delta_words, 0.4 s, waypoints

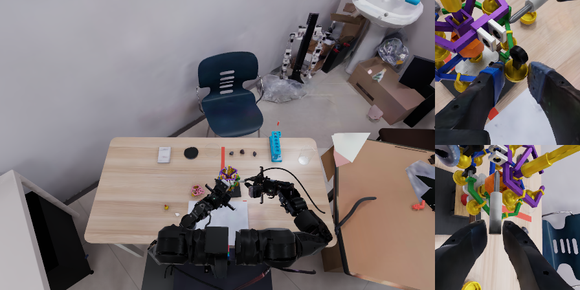R 109 1064 465, -77 47 42, -3 -69 72, 9. L 40 1090 440, 58 51 64, 74 0 -67, 19. Camera 1249, -1 85 53, 100 2 0

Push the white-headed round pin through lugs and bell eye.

R right 0 close 9 L left 1 up 1 away 6 tipnear 1 close 19
